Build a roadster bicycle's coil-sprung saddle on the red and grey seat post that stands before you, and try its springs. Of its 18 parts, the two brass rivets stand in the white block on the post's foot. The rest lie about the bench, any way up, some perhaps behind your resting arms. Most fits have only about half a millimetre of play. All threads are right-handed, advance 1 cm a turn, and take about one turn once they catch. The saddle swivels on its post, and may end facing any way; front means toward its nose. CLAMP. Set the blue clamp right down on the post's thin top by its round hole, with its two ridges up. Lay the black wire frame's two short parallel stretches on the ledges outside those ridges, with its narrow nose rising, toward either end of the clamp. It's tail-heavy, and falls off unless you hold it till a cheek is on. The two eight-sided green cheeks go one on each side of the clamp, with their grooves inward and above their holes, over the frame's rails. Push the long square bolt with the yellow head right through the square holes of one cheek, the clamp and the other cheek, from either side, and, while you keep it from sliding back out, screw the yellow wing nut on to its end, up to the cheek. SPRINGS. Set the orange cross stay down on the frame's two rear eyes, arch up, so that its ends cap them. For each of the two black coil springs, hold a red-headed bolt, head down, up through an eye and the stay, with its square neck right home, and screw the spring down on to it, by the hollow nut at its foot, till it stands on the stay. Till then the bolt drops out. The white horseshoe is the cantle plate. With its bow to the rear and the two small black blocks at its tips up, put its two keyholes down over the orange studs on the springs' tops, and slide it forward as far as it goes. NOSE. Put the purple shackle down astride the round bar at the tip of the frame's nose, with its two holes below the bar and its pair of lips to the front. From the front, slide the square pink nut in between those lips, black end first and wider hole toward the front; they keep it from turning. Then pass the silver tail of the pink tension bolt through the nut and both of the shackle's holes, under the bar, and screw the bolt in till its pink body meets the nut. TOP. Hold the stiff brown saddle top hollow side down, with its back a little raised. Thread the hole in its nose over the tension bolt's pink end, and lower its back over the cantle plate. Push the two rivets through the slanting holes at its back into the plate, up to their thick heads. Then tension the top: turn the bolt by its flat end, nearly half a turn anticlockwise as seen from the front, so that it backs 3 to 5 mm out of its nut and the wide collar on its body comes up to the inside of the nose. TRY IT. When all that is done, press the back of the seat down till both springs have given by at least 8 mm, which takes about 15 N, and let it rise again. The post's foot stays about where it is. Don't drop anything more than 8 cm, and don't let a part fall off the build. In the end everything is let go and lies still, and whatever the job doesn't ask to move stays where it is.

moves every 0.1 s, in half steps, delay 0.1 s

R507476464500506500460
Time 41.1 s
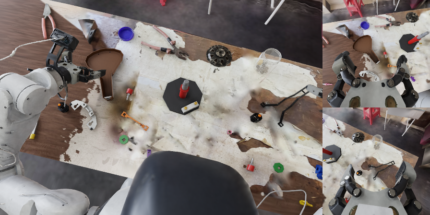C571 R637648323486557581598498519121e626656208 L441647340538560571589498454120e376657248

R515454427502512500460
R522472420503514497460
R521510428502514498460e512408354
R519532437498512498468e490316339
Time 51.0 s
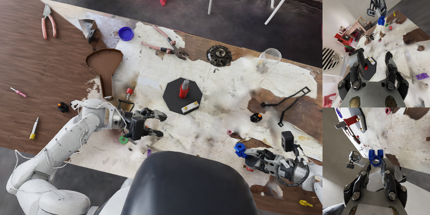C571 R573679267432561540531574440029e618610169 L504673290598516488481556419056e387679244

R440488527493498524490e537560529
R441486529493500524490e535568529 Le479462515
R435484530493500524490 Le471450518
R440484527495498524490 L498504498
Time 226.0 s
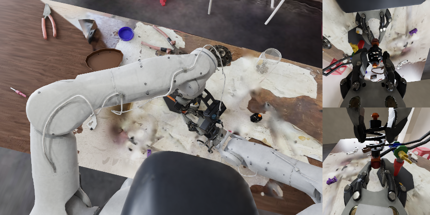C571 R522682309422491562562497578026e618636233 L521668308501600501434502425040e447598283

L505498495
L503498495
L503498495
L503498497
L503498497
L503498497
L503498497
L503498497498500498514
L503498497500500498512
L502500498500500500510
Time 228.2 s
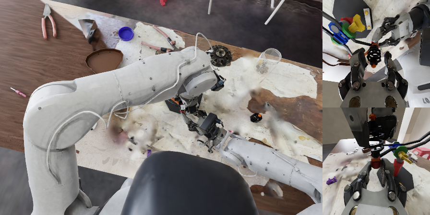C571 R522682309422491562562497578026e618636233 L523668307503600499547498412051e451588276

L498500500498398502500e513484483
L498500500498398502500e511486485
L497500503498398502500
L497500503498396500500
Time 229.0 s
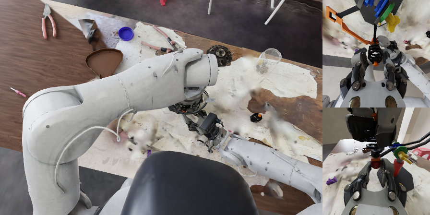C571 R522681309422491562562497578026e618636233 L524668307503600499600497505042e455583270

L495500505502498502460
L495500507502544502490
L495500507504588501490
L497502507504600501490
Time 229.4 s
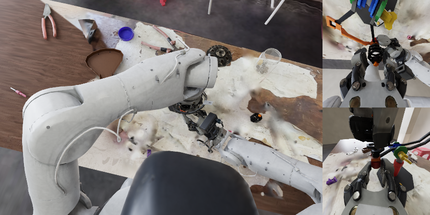C571 R522681309422491562562497578026e618636233 L524668307503600499598497481042e455583269

L497502507504602501490
R499502496 L499502506504602499490
L501500506502602500490
L501500504502602500490
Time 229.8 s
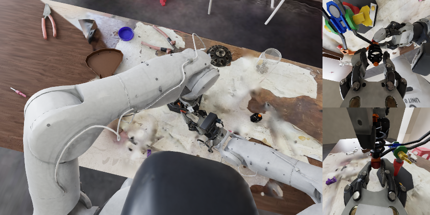C571 R522682310422491562563497578026e618636233 L523669307502600500556499417042e455584270

L503500503502602498490
L505500503502602498490
L504500501502602498490
R496500499 L500500500500500500490
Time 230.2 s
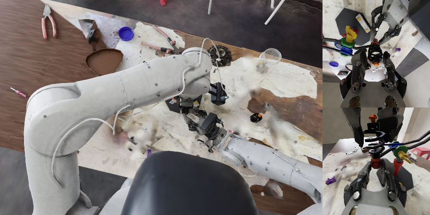C571 R522682309422491562563496578026e618636233 L522669307502600501473501404043e453586273

R498498498 L500500500500500500490
L500500502502530502490
L502500500500512500490
hold
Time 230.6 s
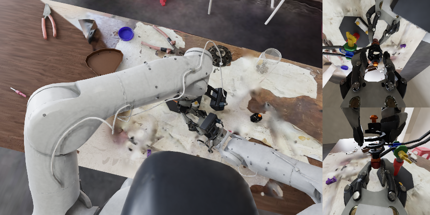C571 R522682309422491562563497578026e618636233 L522669307501600501472501404042e453586273

hold
L500500500500500500514
L500500500500500500510
L500500500500500498508
hold
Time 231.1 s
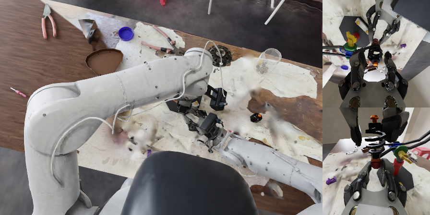C571 R522682309422491562563497578026e618636233 L522669308501600501472501404051e453586273

hold
hold
L502480498
L500460498
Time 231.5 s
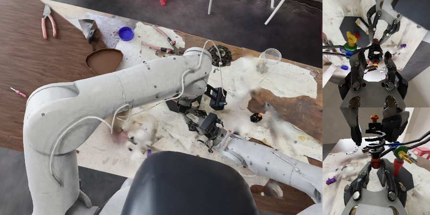C571 R522682309422491562563497578026e618636233 L522668307501600500473500404051e452586273

L501446504
L501446504
L501466504
L501484504
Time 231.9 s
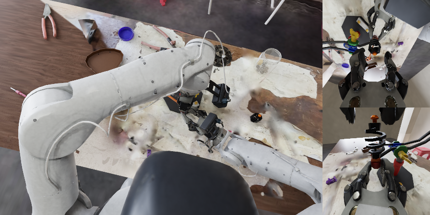C571 R522682309422491562563497578026e618636233 L522660307502600500473501404051e452584272

L500496502
L500496502
L500496502
L500496502
L500496502
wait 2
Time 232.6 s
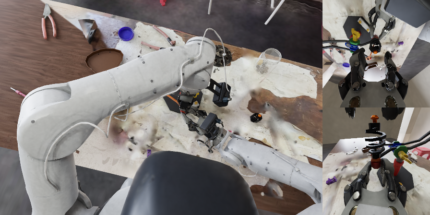C571 R522682309422491562563497578026e618636233 L522659307502600501472501404051e452584271

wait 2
R500500500500500500514
R500500500500500500512
R500504502500502498508
R503506503
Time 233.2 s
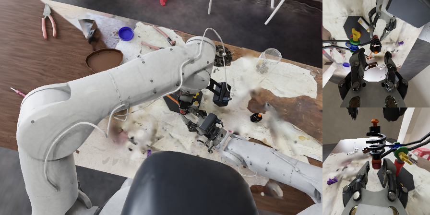C571 R522681309422490562562496578037e618636233 L522659307502600501472501404051e452584271

R502504502
R502504502
R514500491
R523496483
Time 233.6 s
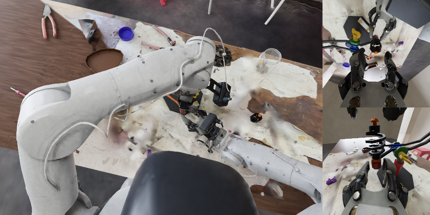C571 R522681309422491562563496578037e619636232 L522659307502600501472501404051e452584271

R525494482
R514496491
R510498492
R510498490
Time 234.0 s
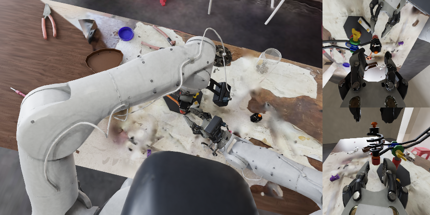C571 R526680306422491562563496578037e621635228 L522659307502600501472501404051e452584271

R512498489
R512496491
R512496491
R512498491
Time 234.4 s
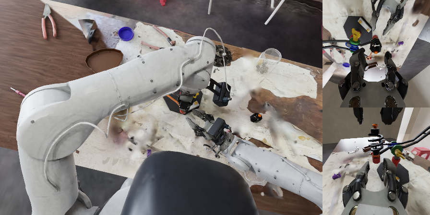C571 R528680304422491562563496578037e622635225 L522659307502600501472501404051e452584271

R509500492
R503500497
hold
hold
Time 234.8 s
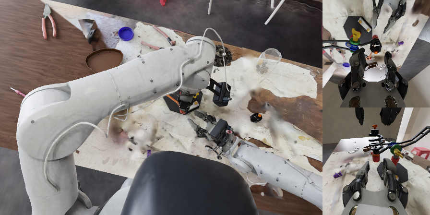C571 R530680303422491562563496578037e624634222 L522659307502600501472501404051e451583271

hold
R525506501488502490517 L482506512516500497492
R550510504475506481517 L464512524531500491492
R565504508475508477510 L452516523535500490494
R565502507475508477500 L451518519535502492500
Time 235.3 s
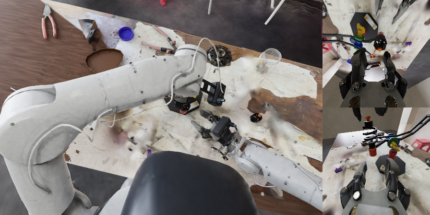C571 R537683303424510564564501577053e626631214 L517661312508598519474521406044e443580268

R565502507474508475500 L449520519535506492500
R563500507477506476500 L449520519535508492500
R563500509477506476500e506500454 L447522522532514495500
R566504510474508475500e505502466 L447522520530520498500
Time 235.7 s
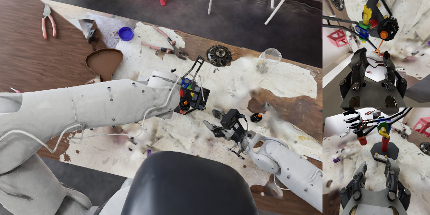C571 R548685304430534562567504574053e628627204 L508664318514590542471544415043e431577265

R564500511477508476500 L447522522526522498500
R564502511477508476500 L451522519525526501500
R563504509474508475500 L451522521521528504500
R563506509474506475500 L451524519518530506500
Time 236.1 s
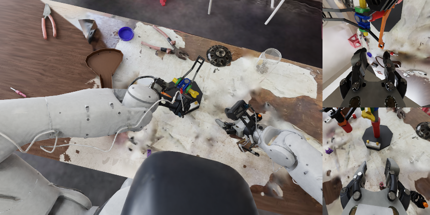C571 R561688305441558556572506569053e627625201 L498667324524579556457561434043e419579263

R563506509474506475500 L447524522514532507500
R565508508474508475500 L447524520510532510500
R565508508474506475500e484468532 L447522522504532511500
R565510507472506475500 L449522521503532514500e448530495
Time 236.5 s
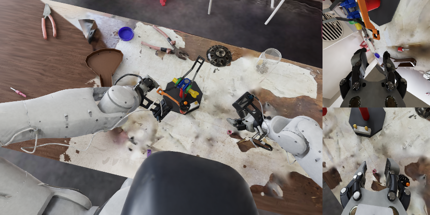C571 R574690305455578545576506565053e625617206 L489671328534575557438564454043e408583261

R563508509472508475500 L449518527501530516500e458528497
R563510507474506473500 L452520525499532515500
R563510507474506473500 L453520527499532516500
R562512505472506475500 L451520527497530517500
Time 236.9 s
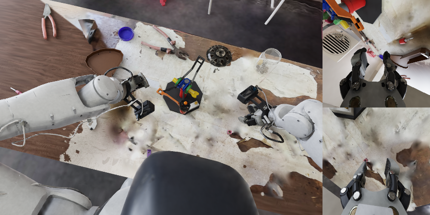C571 R587692306473592529580505560053e620610215 L479674333539578549421556474043e400588260

R565514507472506475500e471490557 L451518527496530519500
R565514507472508475500e470498560 L449520529492528520500
R560512505472508475500 L453524527489526523500
R560512505472506475500 L456524526485522526500
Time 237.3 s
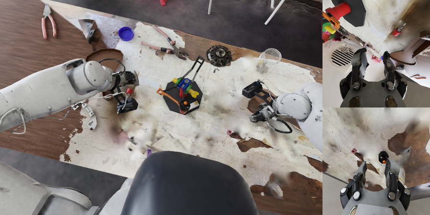C571 R601694307494600507584502555053e613607227 L468678339536586535409541493043e403588262

R536510505483504485500 L469534517483522526500
R513506503495502495500 L478544513485522526500
L489554504484524528500
L496558501484524528500
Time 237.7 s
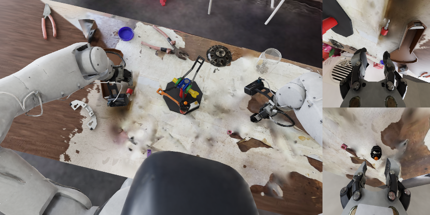C571 R606695307500600500584500554053e609607233 L463685341523595519403523505043e414587269

L500556498485522524500
L500548498486518521500
L500540498489514517500
Re491490504 L504524499494508510500
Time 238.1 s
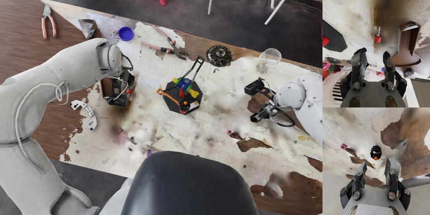C571 R606695307500600500584500554053e609607233 L462693342511599509402510516043e424590276

Re491490504 L502520498493508508500
L502520498493510508500
L502522498495508507500
L502518498495506507500
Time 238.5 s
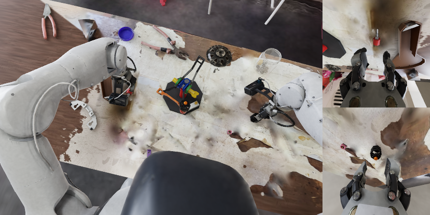C571 R606696307500600500584500554053e608606233 L463697342506600505402505521043e429592279

L501516496495506507500
L500516498495506507500
L499518496495508507500
L500516498495506505500
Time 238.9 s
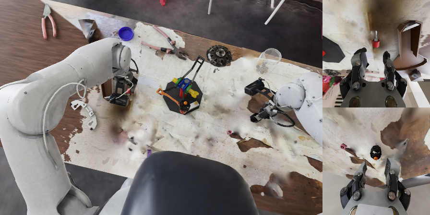C571 R606696307500600499585500553053e608606233 L463699342501600502403501525043e432594281

L499510496
L500506498
L500504498
L499504496
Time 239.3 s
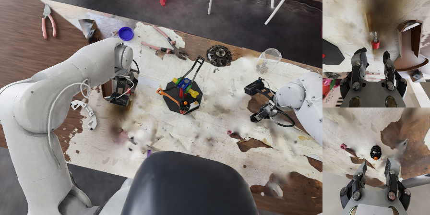C571 R606696307500600500585500553053e608606233 L463700342500600501403500526043e433595282

L499504496
L499504496
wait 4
R498516502500486498500 L500526500
R497528503500476498500 L500544500
R498526498500482498500 L498538498500500498500
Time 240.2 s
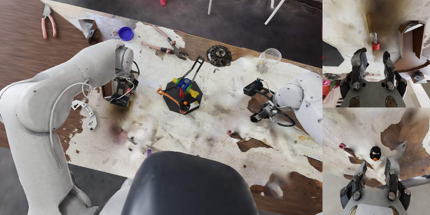C571 R606698308501600500579499561053e608606234 L463705341500600500404500527043e434597283

R498528498500492500500 L498526502
R498532498 L498522502
R499532496 L498522500
R501526496 L500516502
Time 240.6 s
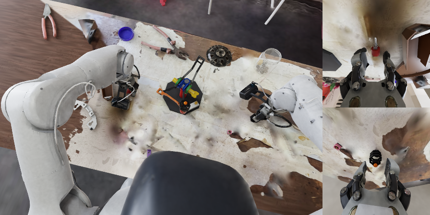C571 R605702308501600501577499564053e608608235 L462710341500600500404500527043e434599285

R501518496 L500512502
R501516496 L500510502
R500516498 L500510502
R500518498 L500510502
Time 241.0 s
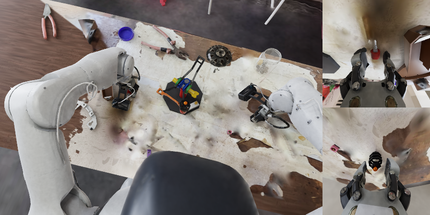C571 R605706308501600501577499564053e608610236 L462713341500600500404500527043e434601285

R502516498 L500510502
R502514498 L500510502
R502510498 L500506502
R502506498498500498460 L500502502502500500460
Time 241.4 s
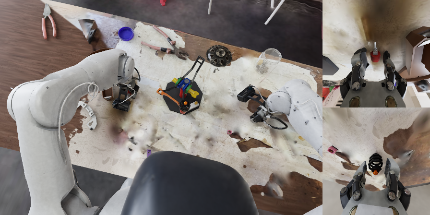C571 R605708308501600500577499564053e608611237 L462715341500600500404500527043e434602286

R502504500498500498460 L501498504502500500460
R500504498500500500460e506508499 L500498502500500500470
R500504498500500500460e507508496 L500498502500500500473
R499504496498500500460 L500498502500500500473
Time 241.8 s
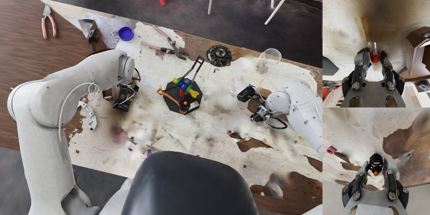C571 R606708308501600500577499564041e608611237 L462715341501600501404500527027e435602286

R500504498 L500498502500500500473
hold
hold
hold
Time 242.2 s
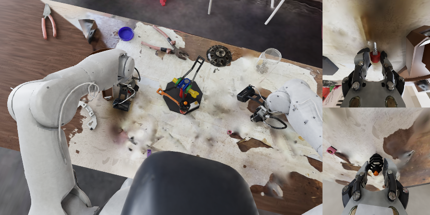C571 R605709308501600500577499564040e609612237 L462715341501600501404500527027e435602286

hold
R500470498 L500470500
R500440498 L500442500
R501414506504496501490 L507434496494490493490
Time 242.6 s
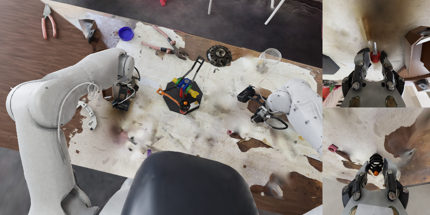C571 R605706307501600498577500564040e609611236 L462711341500600500404500527027e434601285

R500406510504490501490 L512444489489482486490
R500410508504484501490 L512464491488482484490
R500414510506478499490 L511480494489484486490
R500416508506478499490 L510490490487484486490
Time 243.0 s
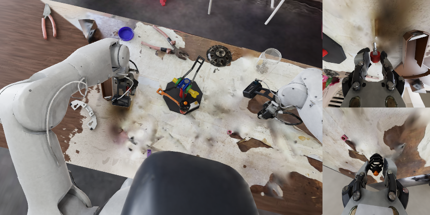C571 R605690307501600498571501571040e608605232 L465702339509599492402510516027e431598283

R500442508504486501490 L507496492492488491490
R495442507504484501490 L507498492490488490490
R488432501504476499490 L514496487487484486490
R484422503506476501490 L510498490487482486490
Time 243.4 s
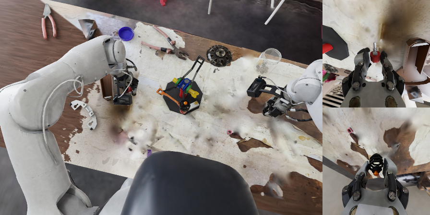C571 R605678306501600499560500580040e608601229 L467701336518597486402519506027e428599284

R467436497504474501490 L514496487484482485490
R453446490504470501490 L513496485484480485490
R451458490504474501490e482466481 L510498488487484488490
R448472487504478499490e484468481 L510498488487486488490
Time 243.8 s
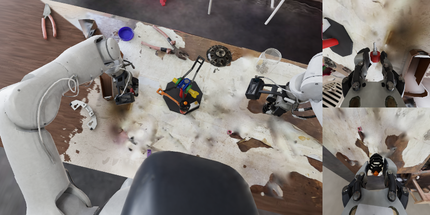C571 R597667305499600501543499590040e606597226 L470700334530593479405529491027e424602284

R440482480504478499490 L512498487487484486490
R430484478504474501490 L510498488487484486490
R452486488502482502490 L506498490490490492490
R452488488502484500490 L508498490490490492490
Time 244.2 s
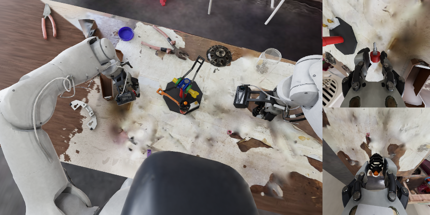C571 R586664301499600503528498596040e605593223 L472699331541588475409536479027e421604284

R441488482504480499490 L512496489487486488490
R426486479504474501490 L510498488487484486490
R450490488502484502490 L506500490492488491490
R481492496502494500490 L510498488487484488490
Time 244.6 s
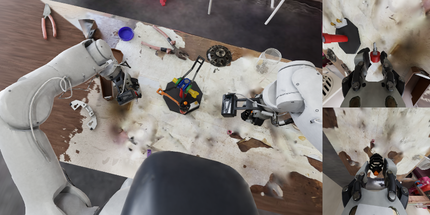C571 R575663297498600503515497599040e604591221 L474699329549582472414540468027e418606284

R496494501 L519494484480478482490
R498494502 L517498482477476478490
R498494502 L519498482477476478490
R497494503 L519498484477476480490
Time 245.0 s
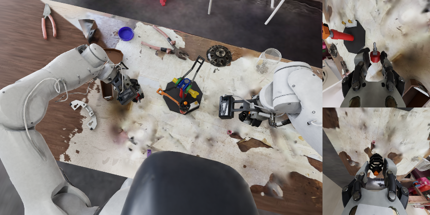C571 R574663296499600503514497599040e603591221 L478697327564571471427545450027e413609284

R497494503 L521498485479476480490
R498496502 L522498487479474480490
L520498488477474480490
L523498491477476478490
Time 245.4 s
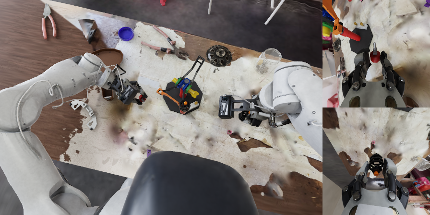C571 R573663296498600504514496599040e603590221 L482696324579556475445546431027e407614283

L523500493477476478490
L523502493477476480490
L523500495477476480490
L524500497477476478490
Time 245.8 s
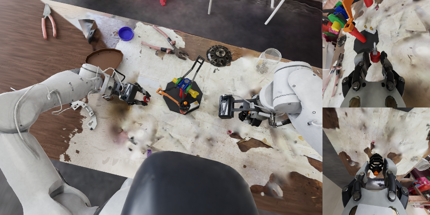C571 R573662296498600504514496599040e603590221 L488696324590540483466541415027e403619282

L524502499479476478490
L525504501479476480490
L527502500477476480490e503518503
L527500500477476480490e506516507
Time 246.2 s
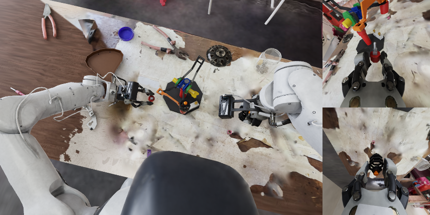C571 R573662297498600504514496599040e603590221 L494695325598521498492529405027e401625282

L526504498477478480490
L524506499477478480490
L522504499480480484490
L516502497487486488490e514504509
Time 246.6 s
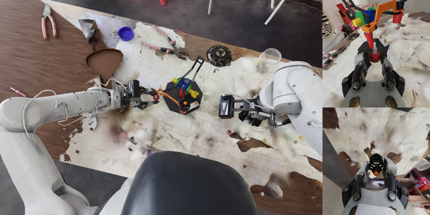C571 R573662297498600504514496599040e603590221 L498695326599509510508516402027e402628283

L510496498492492491490e519492510
L509494496493496495490
L508488500495494495490
L508488500494494493490
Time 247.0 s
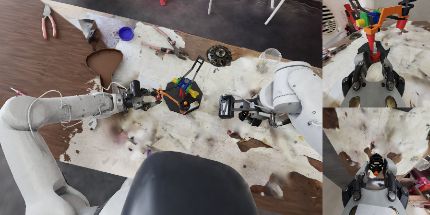C571 R573662297498600504514496599040e603590221 L501694326599504516516509402027e404628284

L506486501494494493490e511488504
L504490499495494495490e514486507
L505496495
hold
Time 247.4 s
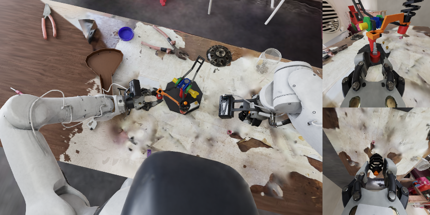C571 R573662297498600504514496599040e603590221 L502692326598501520520505402027e405627285

hold
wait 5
L502494502500500498490
L503486503501500496490
L503488503
